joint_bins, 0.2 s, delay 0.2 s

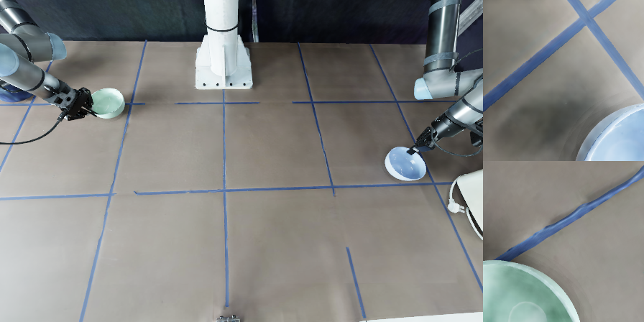R joints 43 -104 109 -60 132 -3, 293 -497 55, -21 13 -97, 83 -50 -25, 4. L joints -67 -86 -76 -150 -131 -94, 492 706 55, 19 -17 -97, 73 -63 26, 4. Camera 807 8 706, -41 7 -91, 6 100 5

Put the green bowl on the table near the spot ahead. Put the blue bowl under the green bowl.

132 126 134 121 130 124 0 124 130 121 136 125 132 0
